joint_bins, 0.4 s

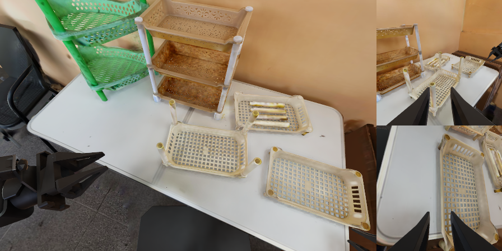R joints 69 43 -24 -106 25 20 -30, 186 -392 81, 56 48 -68, 83 -30 47, 28. L joints -33 -41 16 117 40 -57 1, 321 205 261, 44 -90 -4, -90 -44 0, 28. Torso joints 40. Base. Camera 219 26 586, 50 0 -87, 0 -100 0

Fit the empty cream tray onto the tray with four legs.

96 131 150 133 128 135 139 74 128 128 128 128 128 128 128 74 128 128 128 128
